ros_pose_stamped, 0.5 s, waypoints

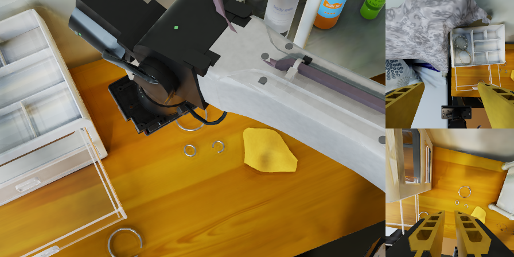R 316 -58 153, 26 5 -97, 16 -99 -1, 15. L 282 268 310, 47 -2 -88, -1 -100 2, 94. Camera 68 1 743, 32 -14 -94, -39 -92 0
right_pose: {position: {x: 0.3163, y: -0.0584, z: 0.1531}, orientation: {x: -0.988, y: -0.078, z: -0.131, w: 0.017}}
right_gripper: {position: 0.0150}
left_pose: {position: {x: 0.2821, y: 0.2680, z: 0.3099}, orientation: {x: 0.970, y: -0.001, z: 0.244, w: 0.012}}
left_gripper: {position: 0.0939}

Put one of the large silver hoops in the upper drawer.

right_pose: {position: {x: 0.3162, y: -0.0587, z: 0.1514}, orientation: {x: -0.989, y: -0.078, z: -0.125, w: 0.015}}
right_gripper: {position: 0.0069}
left_pose: {position: {x: 0.2821, y: 0.2679, z: 0.3100}, orientation: {x: 0.970, y: -0.001, z: 0.245, w: 0.012}}
left_gripper: {position: 0.0940}
